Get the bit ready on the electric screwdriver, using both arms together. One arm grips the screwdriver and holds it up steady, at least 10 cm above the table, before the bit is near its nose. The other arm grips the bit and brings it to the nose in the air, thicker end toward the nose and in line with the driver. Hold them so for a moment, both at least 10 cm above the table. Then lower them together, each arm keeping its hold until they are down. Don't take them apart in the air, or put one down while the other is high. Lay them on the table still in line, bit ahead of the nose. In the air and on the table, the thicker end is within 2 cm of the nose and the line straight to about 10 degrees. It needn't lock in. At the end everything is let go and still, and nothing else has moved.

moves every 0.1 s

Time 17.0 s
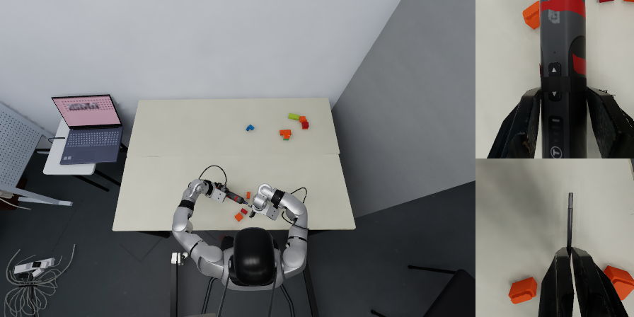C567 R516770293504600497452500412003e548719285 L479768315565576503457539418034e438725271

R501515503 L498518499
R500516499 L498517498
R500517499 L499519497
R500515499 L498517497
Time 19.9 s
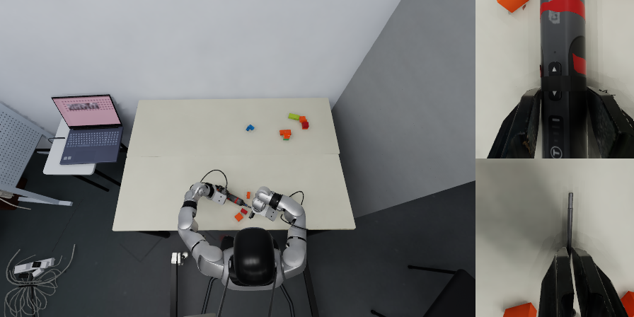C567 R516780294504600499453501412003e548723284 L479778314564576503457539419034e443729273

R501500498499500500518 L500500500499499500514
R501500498499500500518 L500500500499499500514
R500500497498500500513 L500500500500499500512
R498500496 L499502498
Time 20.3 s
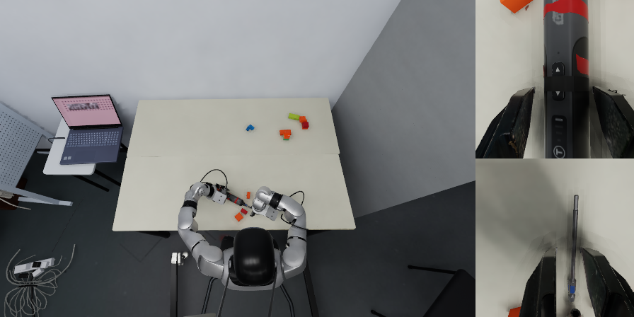C567 R517780295505600500452502412019e548723284 L479777315565576503458539418046e442729273

R498500496 L499502498
R498500496 L499502499
R498500497
R499491497 L499492499
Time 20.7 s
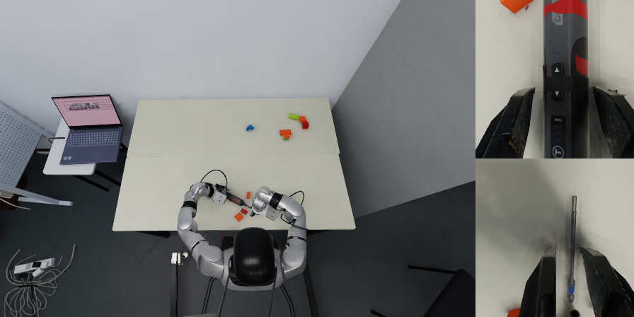C567 R517780294505600498452501412019e548722284 L479777314564577503458539418046e442728272

R499482496 L498483500
R504462494e512458506 L494462504
R508447494e517444503 L493443511501500497500
R506463491 L497453511502500496500
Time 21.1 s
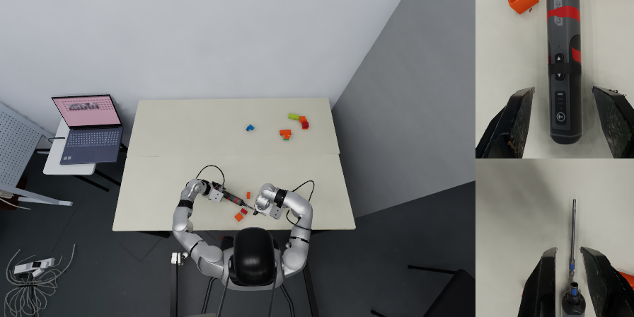C567 R521767294506600499453502412020e552711285 L474768315561579500455535418047e438724272

R499486489497500502500 L503474507502500495500
R496497496 L504488505503499496500
R497496501 L504489506503499496500
R497496502 L504490506503499497500
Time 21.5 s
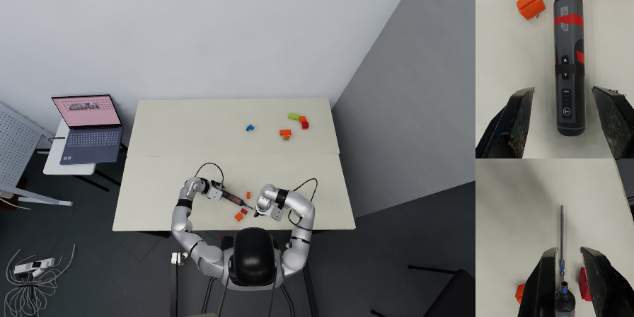C567 R521766291505600496453499412020e553708285 L474765315562578500456535417047e438723272

R497496502 L504490506503499497500
R497496503 L503492505503500498500
R498497502 L502494503
R498497502 L501496502
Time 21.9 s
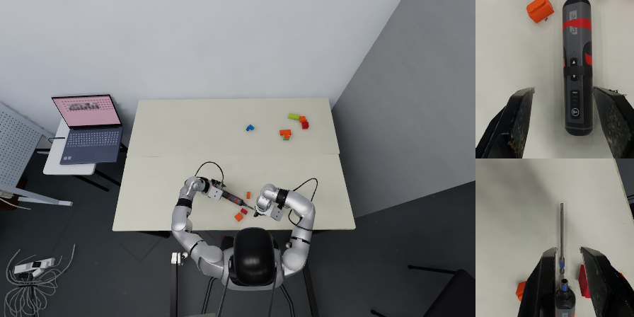C567 R520765292505600497452499412020e553708285 L475763316564577502457538418047e438722272

R499498501
hold
hold
hold
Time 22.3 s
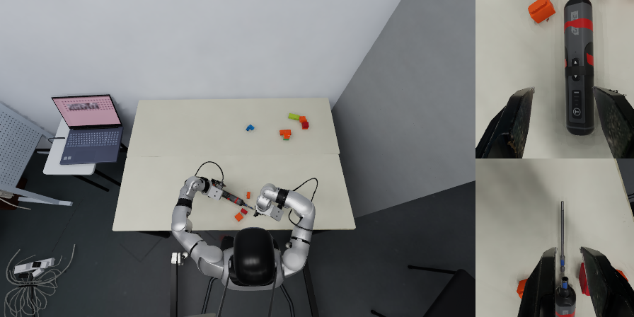C567 R520765292504600497452500412020e553707285 L475763316564577502457538418047e438722272

hold
hold
hold
hold
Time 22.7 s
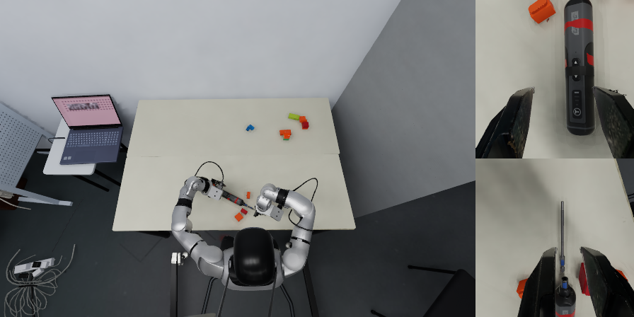C567 R520765292504600497452500412020e553707285 L475763316564577502457538418047e438722272

hold
hold
hold
hold
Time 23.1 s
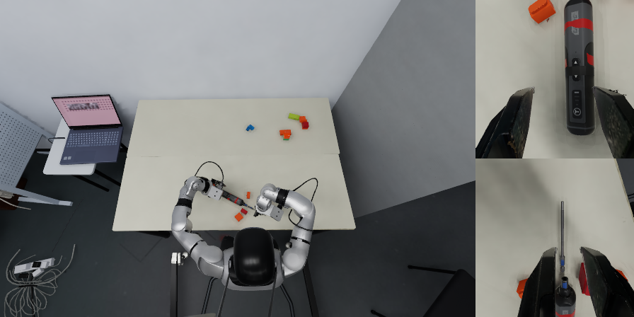C567 R520765292504600497452500412020e553707285 L475763316564577502457538418047e438722272

hold
hold
hold
hold
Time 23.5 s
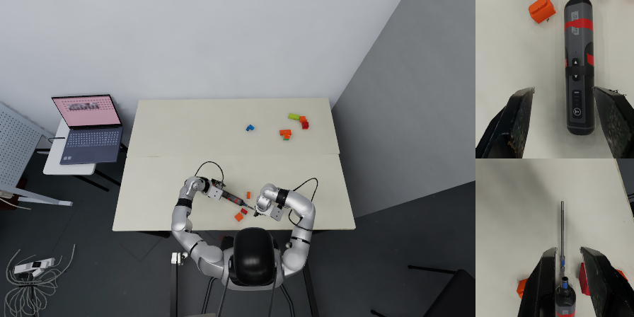C567 R520765292504600497452500412020e553707285 L475763316564577502457538418047e438722272

done
